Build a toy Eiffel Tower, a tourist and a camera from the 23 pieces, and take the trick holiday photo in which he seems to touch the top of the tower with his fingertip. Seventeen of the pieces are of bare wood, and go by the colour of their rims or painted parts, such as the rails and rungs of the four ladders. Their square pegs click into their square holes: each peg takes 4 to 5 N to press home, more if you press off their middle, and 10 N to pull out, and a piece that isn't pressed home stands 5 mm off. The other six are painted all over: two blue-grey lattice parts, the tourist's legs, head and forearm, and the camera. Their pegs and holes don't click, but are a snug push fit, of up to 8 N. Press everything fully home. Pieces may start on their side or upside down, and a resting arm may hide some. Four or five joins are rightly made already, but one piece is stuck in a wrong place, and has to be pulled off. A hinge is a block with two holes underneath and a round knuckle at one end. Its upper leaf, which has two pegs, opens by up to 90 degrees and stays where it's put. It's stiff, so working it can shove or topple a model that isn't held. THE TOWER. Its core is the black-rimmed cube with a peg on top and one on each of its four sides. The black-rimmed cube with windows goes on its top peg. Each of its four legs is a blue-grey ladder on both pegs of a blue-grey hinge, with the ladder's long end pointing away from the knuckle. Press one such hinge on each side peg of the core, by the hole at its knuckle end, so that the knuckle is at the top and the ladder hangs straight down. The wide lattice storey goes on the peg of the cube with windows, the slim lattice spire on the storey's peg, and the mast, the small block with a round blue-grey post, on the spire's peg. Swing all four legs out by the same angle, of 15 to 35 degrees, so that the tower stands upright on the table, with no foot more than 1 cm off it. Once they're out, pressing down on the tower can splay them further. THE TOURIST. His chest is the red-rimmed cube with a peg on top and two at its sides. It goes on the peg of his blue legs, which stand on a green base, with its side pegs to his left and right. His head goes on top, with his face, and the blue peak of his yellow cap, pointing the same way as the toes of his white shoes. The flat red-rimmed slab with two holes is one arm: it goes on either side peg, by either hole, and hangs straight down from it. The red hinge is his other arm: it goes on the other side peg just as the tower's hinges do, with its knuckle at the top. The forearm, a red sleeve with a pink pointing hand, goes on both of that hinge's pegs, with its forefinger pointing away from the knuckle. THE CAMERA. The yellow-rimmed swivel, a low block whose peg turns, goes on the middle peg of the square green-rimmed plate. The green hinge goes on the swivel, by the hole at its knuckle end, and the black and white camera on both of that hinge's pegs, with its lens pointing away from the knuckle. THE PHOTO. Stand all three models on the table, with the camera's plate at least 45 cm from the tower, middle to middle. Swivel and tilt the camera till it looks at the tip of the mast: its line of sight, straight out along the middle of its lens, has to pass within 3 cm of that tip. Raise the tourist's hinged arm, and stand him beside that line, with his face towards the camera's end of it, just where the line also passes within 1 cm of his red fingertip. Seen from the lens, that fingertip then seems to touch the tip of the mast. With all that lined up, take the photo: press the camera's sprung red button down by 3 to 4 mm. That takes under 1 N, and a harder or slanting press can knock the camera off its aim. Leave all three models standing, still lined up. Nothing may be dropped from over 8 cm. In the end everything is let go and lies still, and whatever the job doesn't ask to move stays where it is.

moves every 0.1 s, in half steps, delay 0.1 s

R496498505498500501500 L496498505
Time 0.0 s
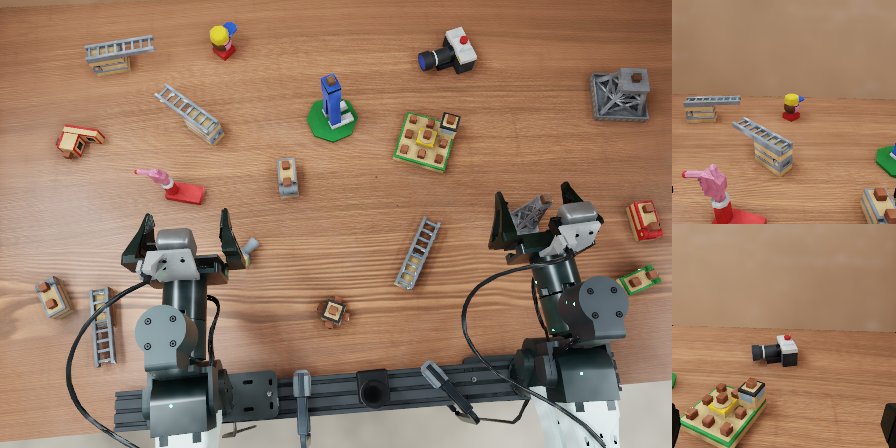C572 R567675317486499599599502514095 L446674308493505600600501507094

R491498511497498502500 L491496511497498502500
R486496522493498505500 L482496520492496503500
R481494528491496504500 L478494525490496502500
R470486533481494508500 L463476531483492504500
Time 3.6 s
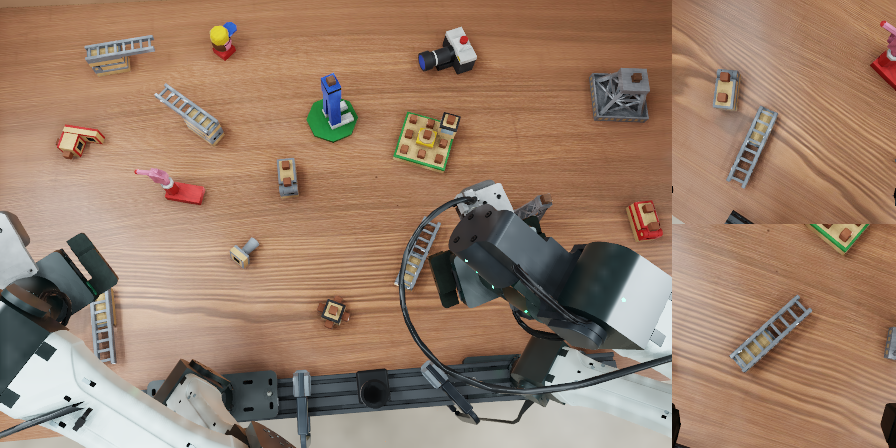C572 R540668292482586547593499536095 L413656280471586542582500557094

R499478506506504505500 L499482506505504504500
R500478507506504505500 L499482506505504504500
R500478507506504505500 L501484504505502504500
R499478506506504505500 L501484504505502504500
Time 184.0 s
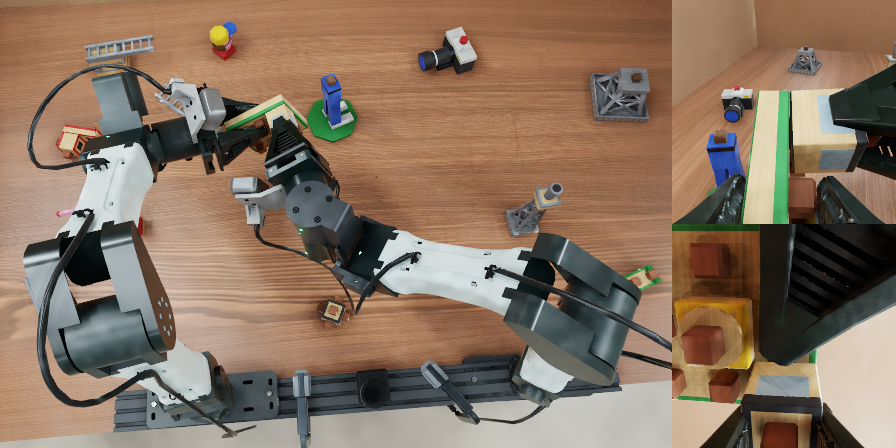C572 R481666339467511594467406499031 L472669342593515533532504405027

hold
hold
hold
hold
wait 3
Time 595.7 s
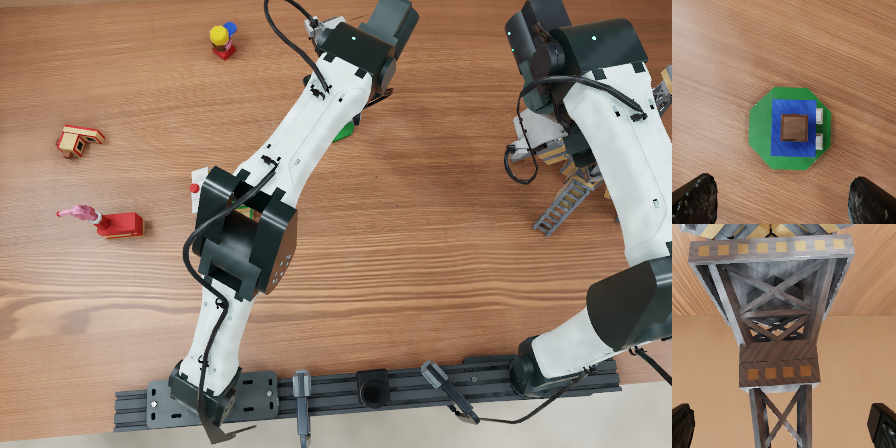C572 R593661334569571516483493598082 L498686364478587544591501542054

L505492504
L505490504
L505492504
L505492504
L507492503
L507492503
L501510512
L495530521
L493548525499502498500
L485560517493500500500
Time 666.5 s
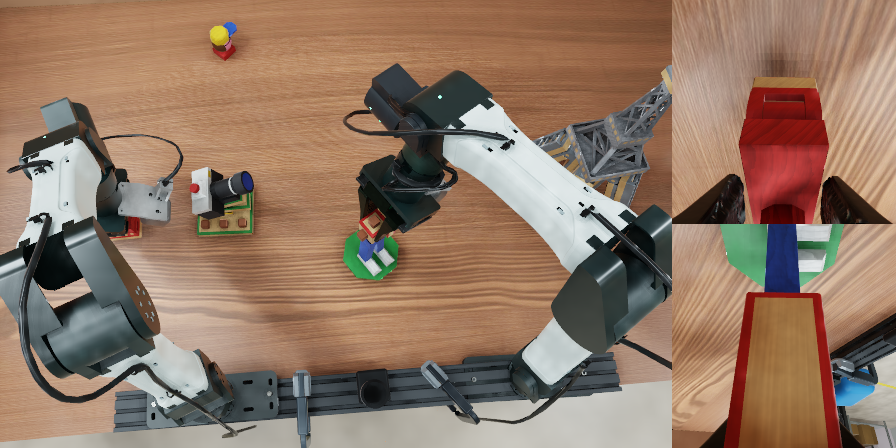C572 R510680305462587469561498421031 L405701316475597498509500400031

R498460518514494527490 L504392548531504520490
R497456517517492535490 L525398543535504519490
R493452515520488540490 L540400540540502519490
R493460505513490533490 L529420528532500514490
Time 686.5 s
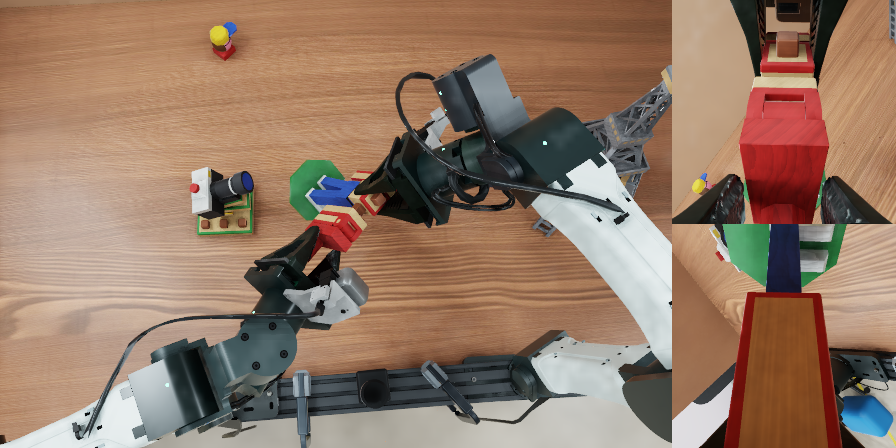C572 R506657306424565496558564449031 L495658293545527585557564449031

R500492500
R501492502
R500492500
R501492502
R500492500
R500492500
R500492500
R500492500
R500492500
R498492501
R500494500
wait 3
R497500492500498500490
R492500488500496500490
R493500490
R494500487498496501490
R490500482498494501490
R494500487
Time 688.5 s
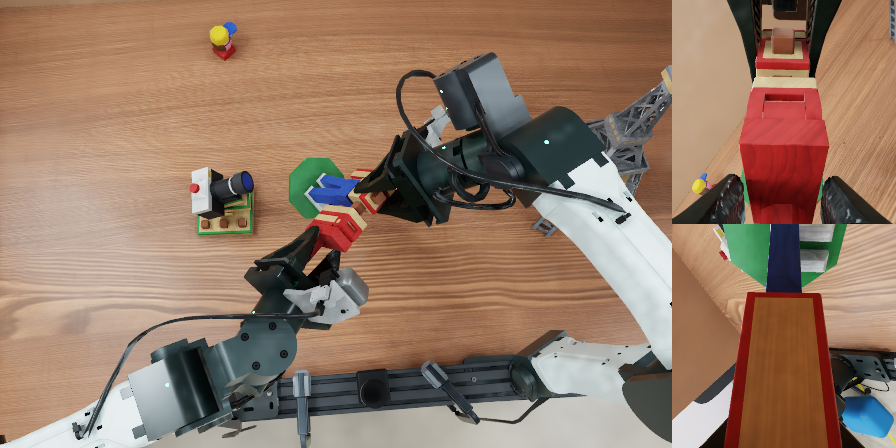C572 R506656306424565496557565450031 L495658293545527585557564449031

R497500492500498500490
R499500496
hold
R498500497
R498500497
R499500496
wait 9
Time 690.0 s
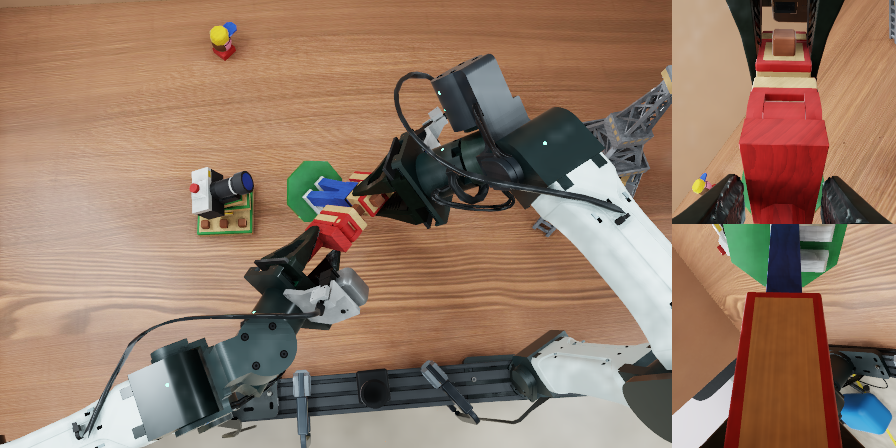C572 R506656305424565495558565450031 L495658293545527585557564449031

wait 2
R490498482495494503490 L502502499
R479494466493490507490 L503502501500502500490
R474490455489486512490 L503504501
R475488449486484515490 L503506501
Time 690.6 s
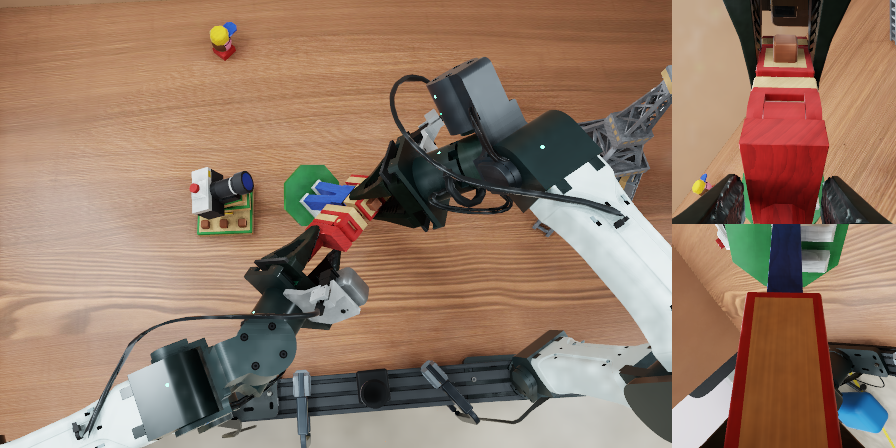C572 R505656304423564495558566452031 L495657293545526585557565450031

R475486442481482515490 L504510499
R472482434478476518490 L506510501497502502490
R472482434480476516490 L506510501
R474482438481476518490 L507512500
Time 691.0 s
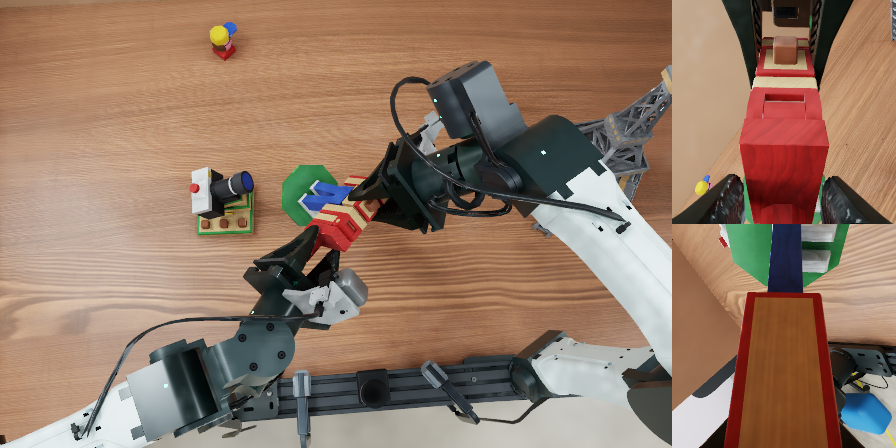C572 R504656303423564495558565451031 L495657293545526585557565450031

R479488452483482514490 L506510501
R486492466486486512490 L503508501
R488496472488488508490 L503508501497500499490
R490498478490490507490 L501506502
R493500483492492506490 L501506502
R495500489493494505490 L501506502
R497502492494496502490 L502506499
R499506498496498501490 L502504499
R501506502497500499490 L502504499
R501506502
R501506502
R501506502 L502504499
R501506502
R501506502
R501506502
R500506500
R500506500
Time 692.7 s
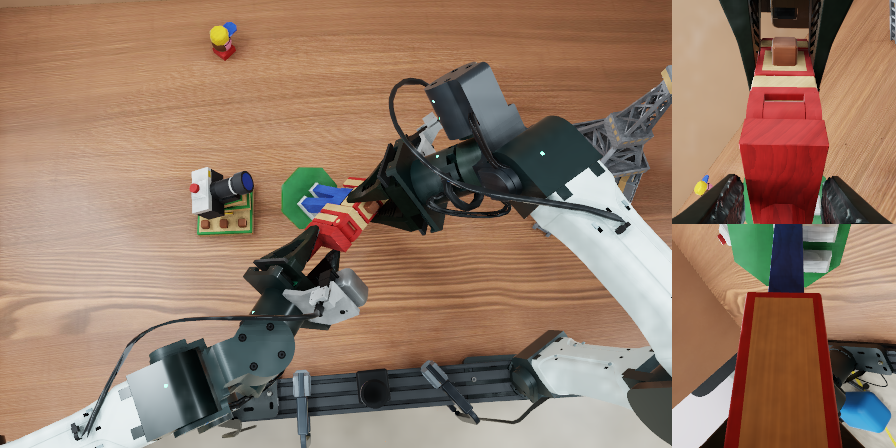C572 R504656303423564494558565451031 L495657293546527585557565449031

R497506499
R497504499
hold
hold
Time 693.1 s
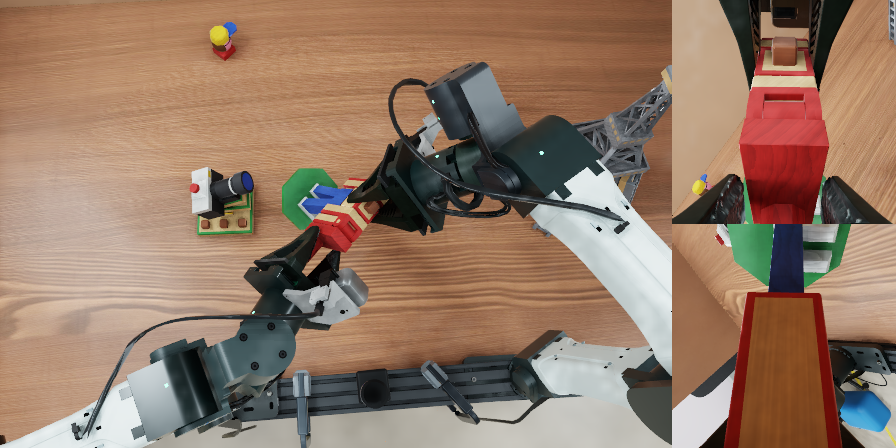C572 R504656303424564494558565451031 L495657293545527585557564449031

hold
hold
L500500500500500500538
L500500500500500500538
L500498500501500502523
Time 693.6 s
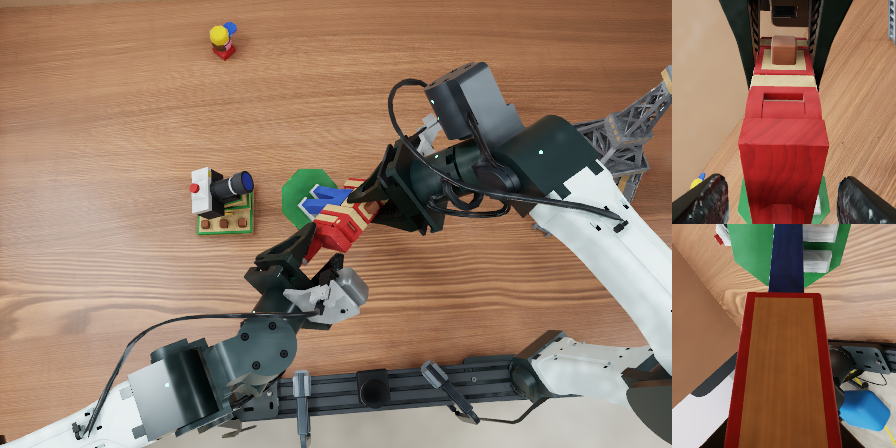C572 R504656303423564494558565451031 L495658293545528585558563449067

hold
L500496500
L498494501
L494490492
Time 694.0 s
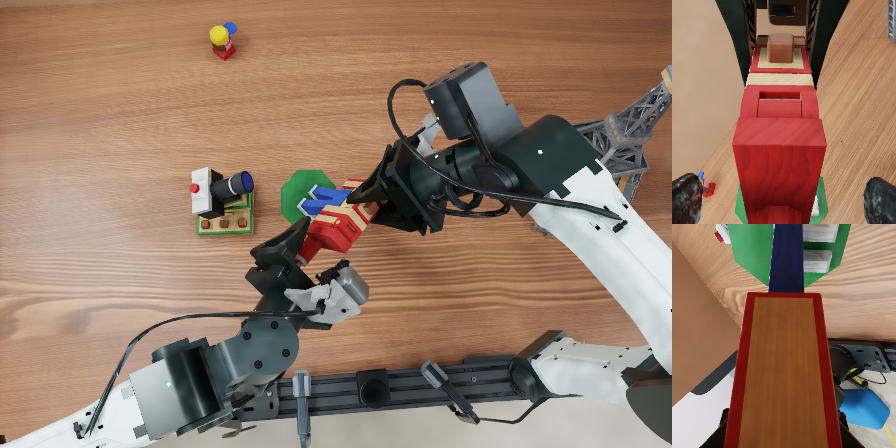C572 R504656303423564493558565451031 L495659293545529585557564448067

L490486482502502499500
L482478471
L473466465505496494500
L467462462507492493500
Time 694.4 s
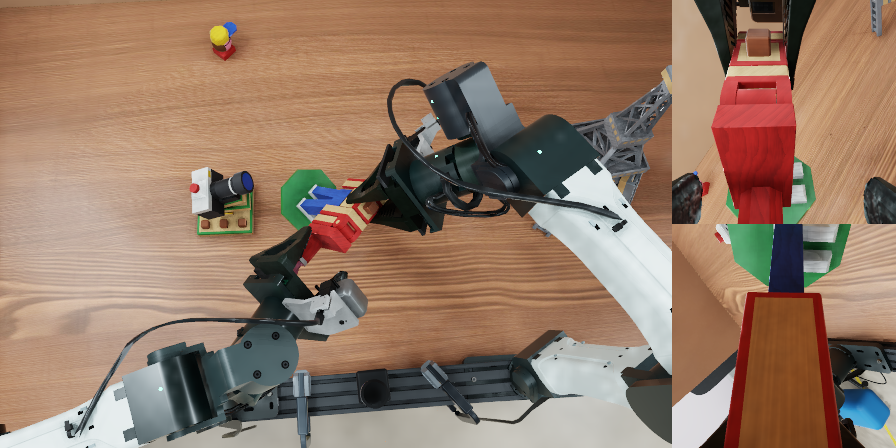C572 R504656303423564493558565451031 L495659287549532581552564444067

L459462465509488492500
L461464479509484489500
L464466491508482487500
R495500513 L468466500505482487500
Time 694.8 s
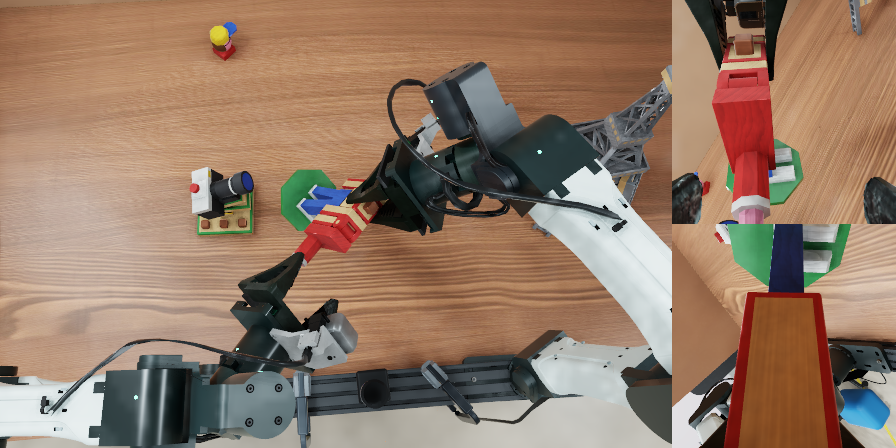C572 R504657303423564493558565451031 L491656280549532581550565443067

R488498525 L472468502502486489500
R477496548498498501490 L472468502494490492500
R471482567502498506490 L471468501488496496500
R475474580502496513490 L477470502487502495500
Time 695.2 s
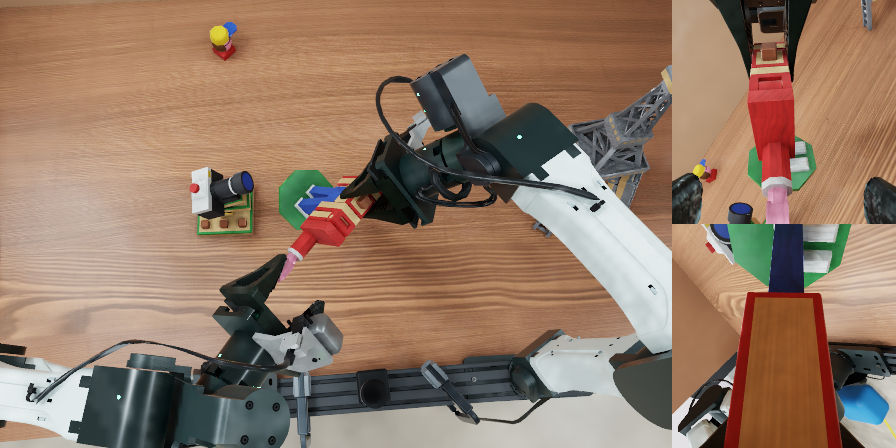C572 R501660309425565491559561448031 L487653280547534581552563443067

R482476583500492514490 L485480503487508495500
R487476572499492516490 L488492504490510500500
R496476571500490522490 L494492499494518502500
R508474572499490527490 L501494494495522503500
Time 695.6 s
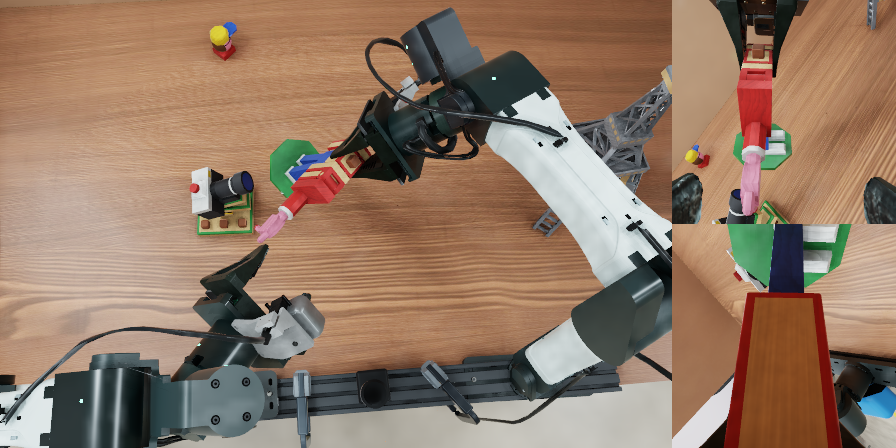C572 R499661322422561487557561445031 L483650282546539580557556440067

R513474571500492532490 L503494493498524504500
R528476566501494536490 L508494490501526504500
R542476554500496542490 L510490490502528503500
R538470541503496539490 L514490488504526502500
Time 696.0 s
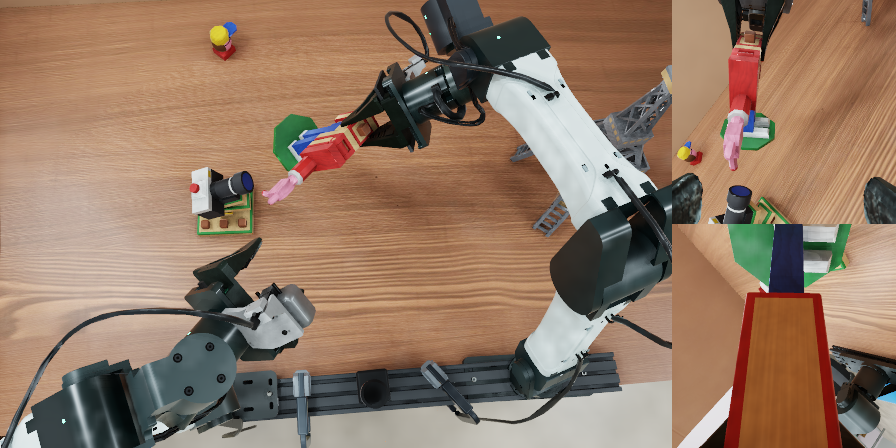C572 R506663336414548485547566441031 L481650284548542577556553436067

R549468522506500540490 L514490488504528502500
R559470505506502540490 L515492490503528501500
R550474492504500534490 L513490491504524499500
R551470479508502529490 L522488490506532498500
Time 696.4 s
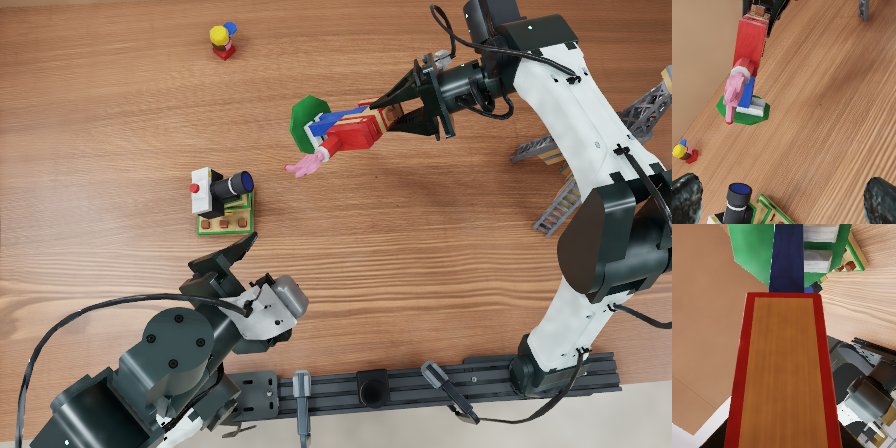C572 R516664339407535488535570437031 L480650285550544574554551433067

R549464469511502526490 L520488494508530497500
R540462463510500522490 L519488504510532498500
R528454471514500520490 L528492505512540496500
R514456481519498516490 L531496520515546494495
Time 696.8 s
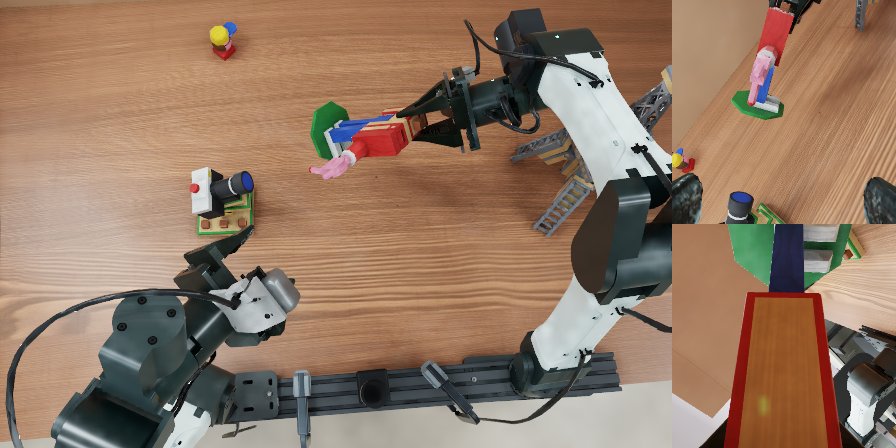C572 R521664336405530489530571436031 L479648288554541574554550433067

R506460484515498514490 L537502528520554491495
R503464486512498511490 L541516538526558492500
R502464489508500509490 L540524540530558491500
R502466489506500508490 L539528536530550494500
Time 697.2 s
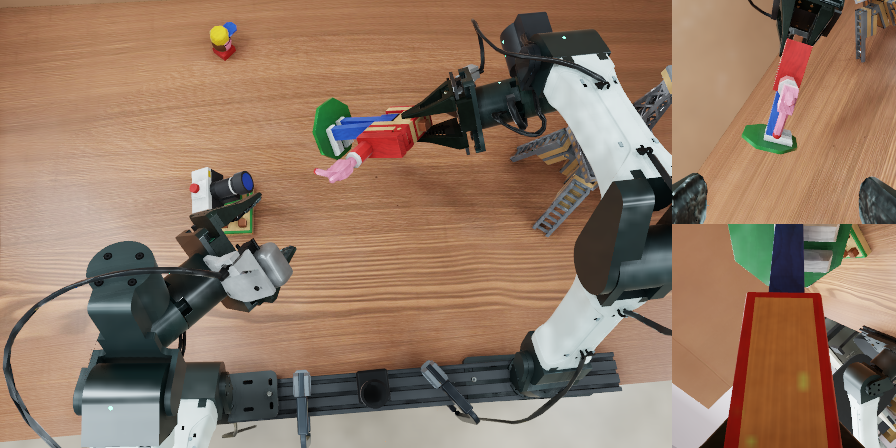C572 R522663335405528489529574439031 L482646298569526567544558432063

R502466489506500508490 L538534534527544496500
R502466489506500508490 L534538532526536499500
R503466491506502508490 L533542533524530500500
R503466491506502508490 L534548532521524502500
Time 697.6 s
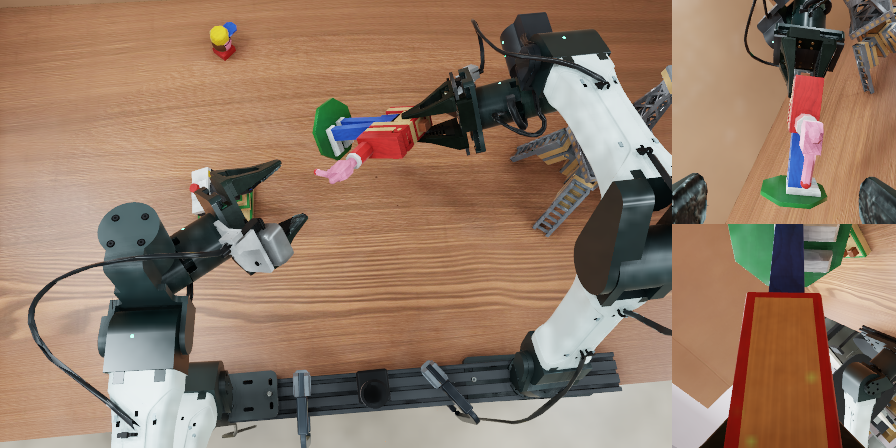C572 R522663335405528489529574439031 L486647308581512558534570437063

R502466489506502508490 L533548530515518504500
R502464492506500508490 L526546523508512504500
R502464489504500509490 L526536516505508504500
R502464492506500508490 L524528510505504504500
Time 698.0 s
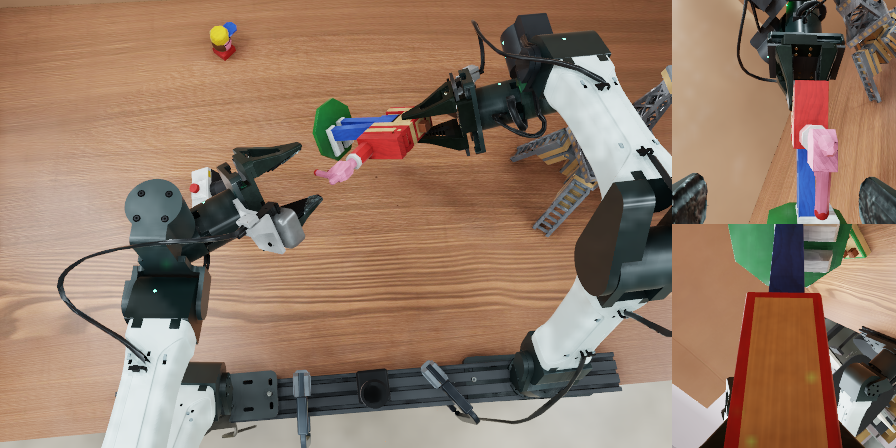C572 R522663335405528489529573439031 L491652314585509551529573439063

R501464494508502509490 L523522508505500504500
R501464494506502508490 L517522510
R502464492506502508490 L512522511
R503464491503500508490 L508518509
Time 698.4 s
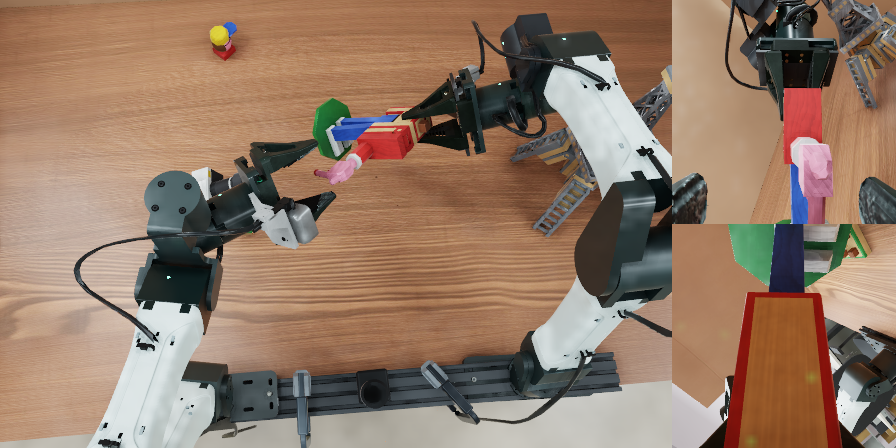C572 R522663335405528489529574439031 L495653316587509549527574439063

R503464491503500508490 L508516509
R503464493506500508490 L510514508
R501464497508502509490 L511512509
R501464497508502509490 L506510505
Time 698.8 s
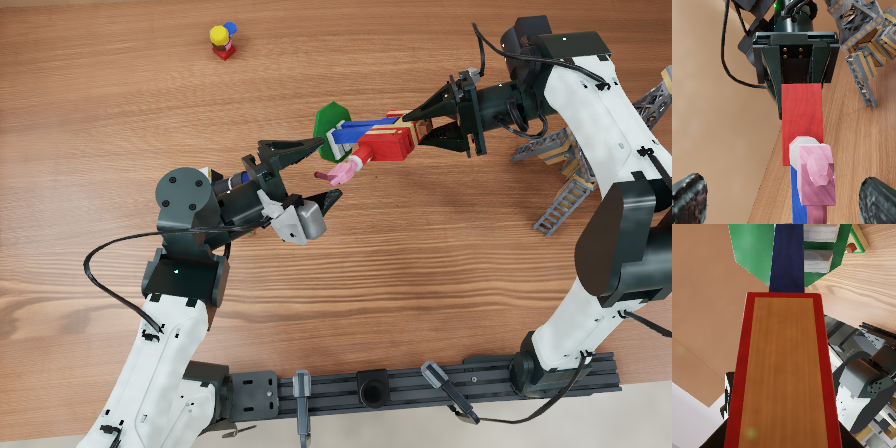C572 R522663334405528488529573438031 L497655317586510549527574438063

R502464496507502507490 L502506503
R502464492506502508490 L498502501504498502500
R502464492506502508490
R502464492505500507490
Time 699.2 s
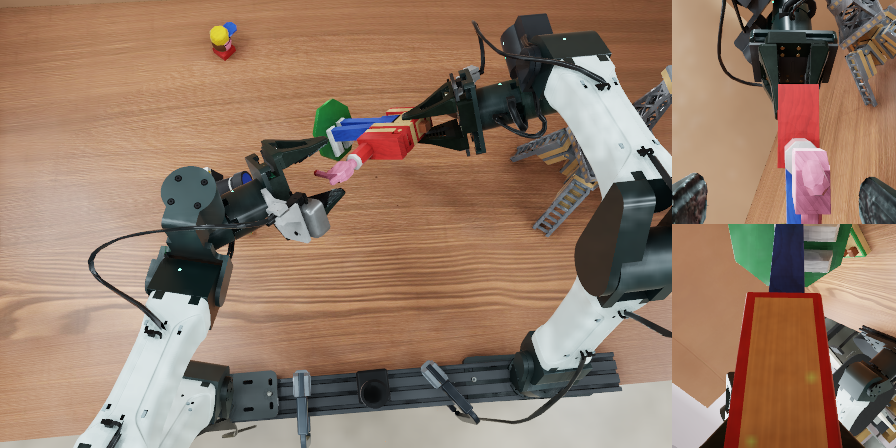C572 R522663335405528489529574439031 L498655317586510550527574438063

R502466492503500508490 L498502501506498501500
R502466492506500508490 L498500501506498501500
R502466496508500509490
R501466494506500508490 L499506498
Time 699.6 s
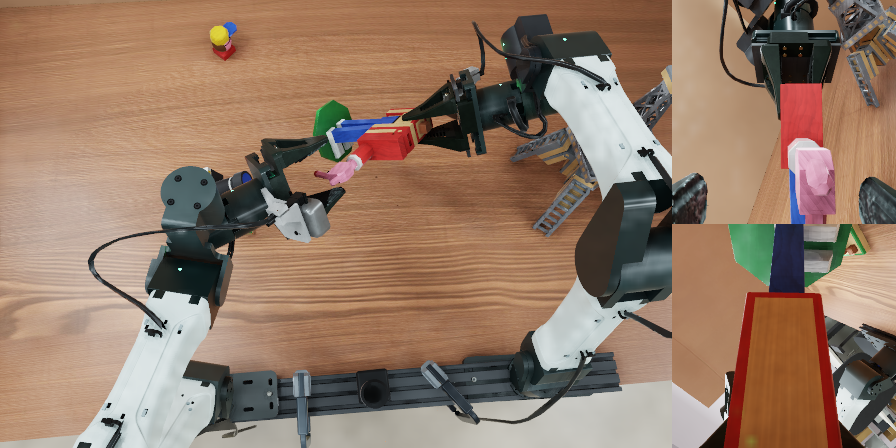C572 R522663334405528489529573439031 L498655317586509550527574439063

R502466496507502507490 L499506498
R501466497506502508490 L499506498
R501466494506502508490 L499506498
R501466494506502508490 L499506498
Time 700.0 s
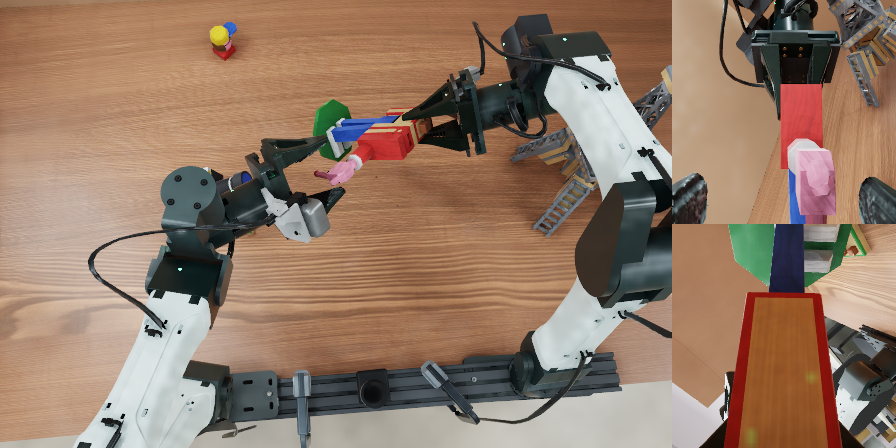C572 R522663335405528489529574439031 L498655317586509550527574439063

R502466492505500507490 L499506498
R502466492503500508490 L499508498
R502466492505500507490 L499508498
R501466494507500507490 L501508497
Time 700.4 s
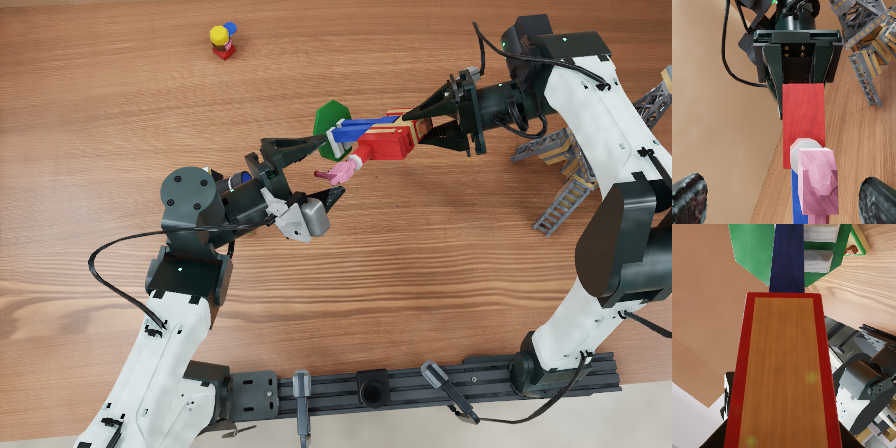C572 R522663335405528489529573439031 L498655318586509551528575440063

R502466496507500507490 L501508497
R502466496507502507490 L497512499497500499500
R501466497508502509490 L496516501495500496500
R501466494506502508490 L494524502494500495500
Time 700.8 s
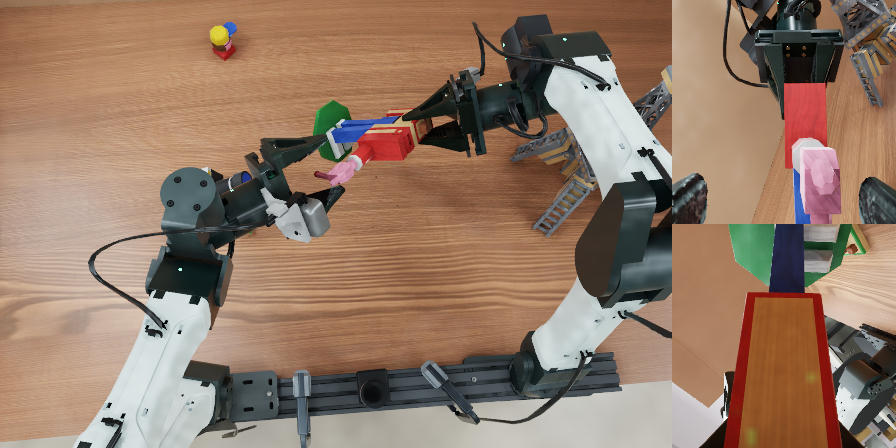C572 R522663335405528489529574439031 L498655318586507551529575441063

R502466492503500508490 L496530501489502495500
R502466492503500508490 L494530499488500496500
R503466493506500508490 L496526498489502495500
R502466496507500507490 L495524496492502496500
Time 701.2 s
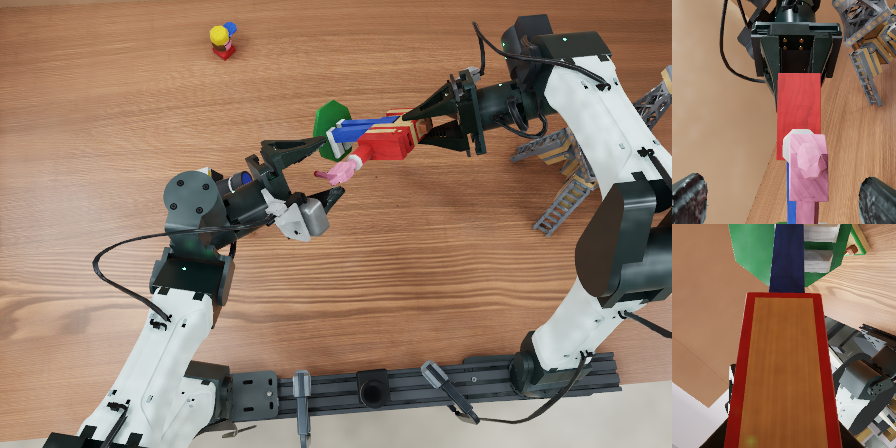C572 R522663334405528489529573439031 L497658319586507551530573439063

R501466497507502507490 L495522496491502497500
R501466497508502509490 L497516495492502498500
R501466494506502508490 L498510494494502499500
R502466492503500508490 L498510494
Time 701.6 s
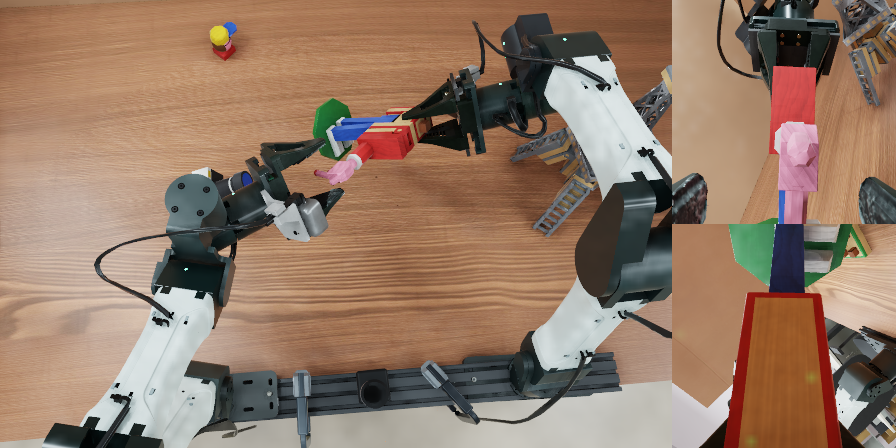C572 R522663335405528489529574439031 L497659319586507551531572438063

R502466492503500508490 L498510494
R503466493506500508490 L498510494
R502466496507500507490 L498510494
R501466497507502507490 L499506496
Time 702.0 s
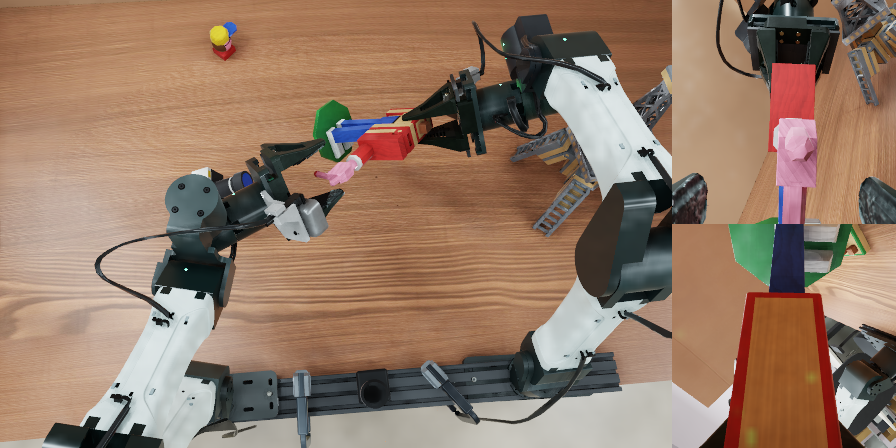C572 R522663334405528488529573439031 L497660318586508551531571437063

R501466497507502507490 L499502496
R501466494506502508490 L499502498
R502466492503500508490
R502466492505500507490
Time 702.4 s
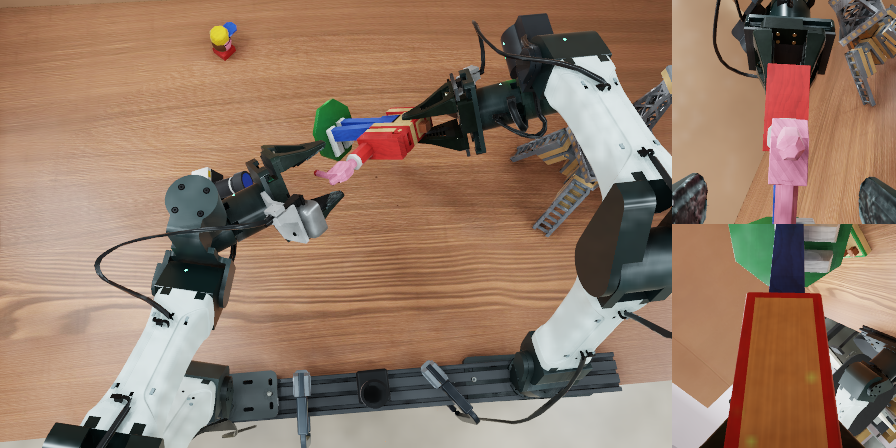C572 R522663335405528489529574439031 L497660318586508551531571437063

R501466494506500508490
R502466496507500507490
R502466496507500507490
R501466497508502509490
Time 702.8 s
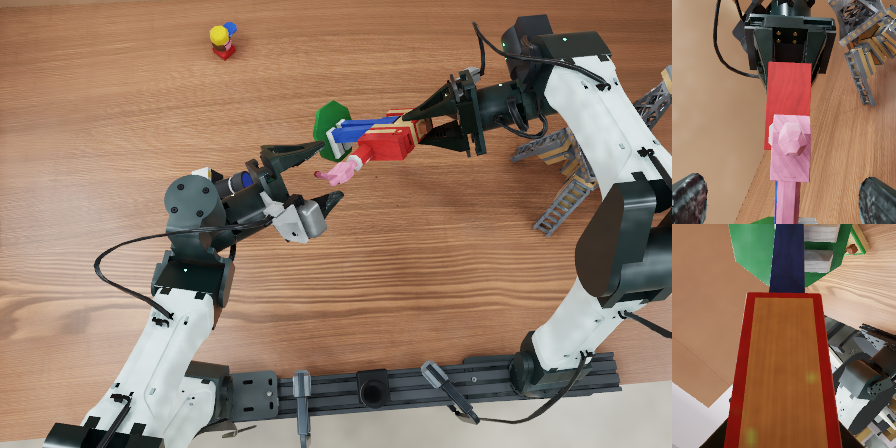C572 R522663334405528488529573438031 L497660318586508550531571437063

R501466497508502509490
R501466494506502508490 L513494508502500499500
R502466492503500508490 L524486517504498499500
R502466492503500508490 L533486523
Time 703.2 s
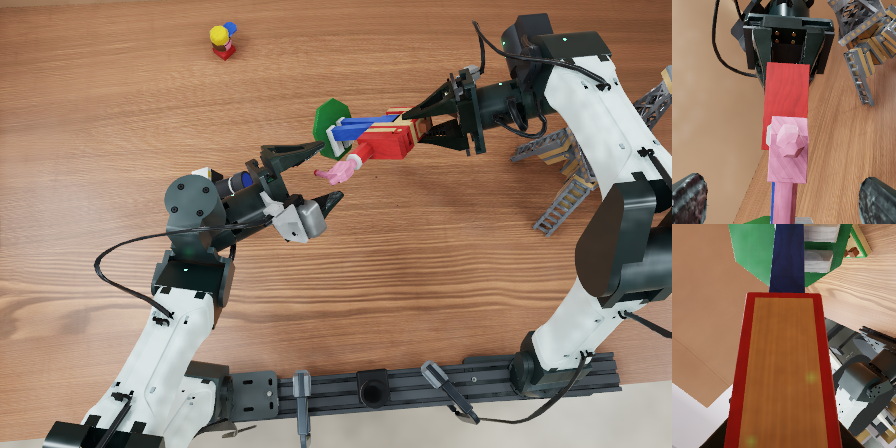C572 R522663335405528489529574439031 L498661318587508549530570435063

R503466493506500508490 L535480529506496498500
R502466496506502508490 L533472533509494499500
R501466497506502508490 L530472533509494499500
R501466494506502508490 L525470529510494498500
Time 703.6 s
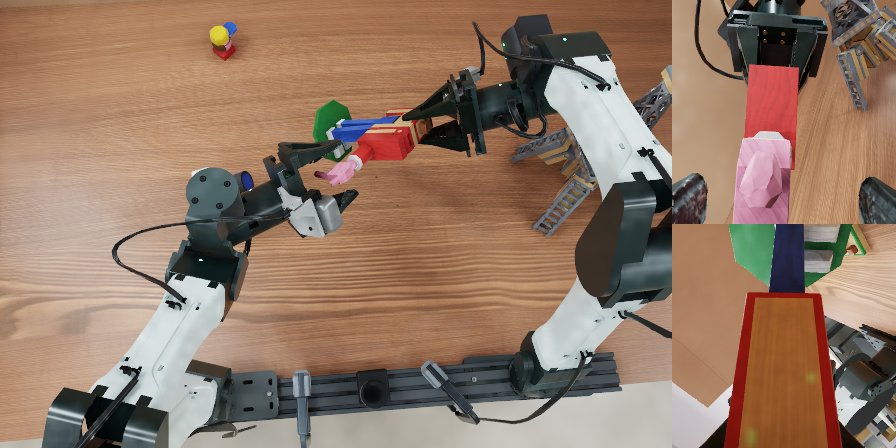C572 R522663335405528489529574439031 L503662320587510548529569434063

R501466494506502508490 L517470525510494498500
R502466492503500508490 L515472521508494497500
R502466492503500508490 L518472522508496497500
R502466492506500508490 L515476519508496497500
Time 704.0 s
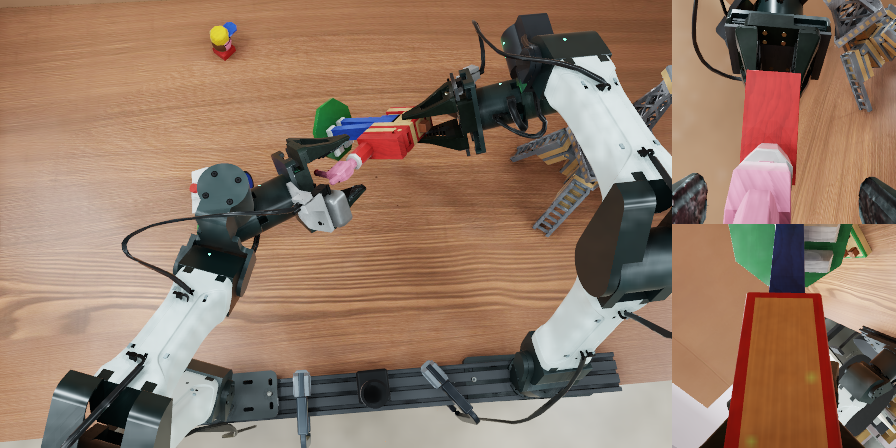C572 R522663334405528489529573438031 L505663322587509549530569434063

R502466496508500509490 L510482515506498498500
R502466496507500507490 L508484512506498498500
R501466497507502507490 L507482510506498498500
R501466497507502507490 L508482509506498498500
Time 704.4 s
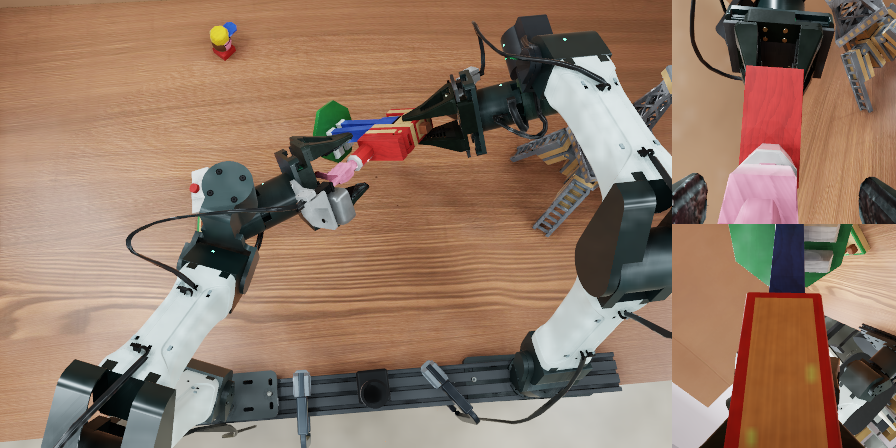C572 R522663334405528489529574439031 L506663323587509549530569434063

R501466494506502508490 L508480509506498498500
R502466492503500508490 L508480509506498498500
R502466492503500508490 L507480510506498498500
R501466494506500508490 L507480510507498500500
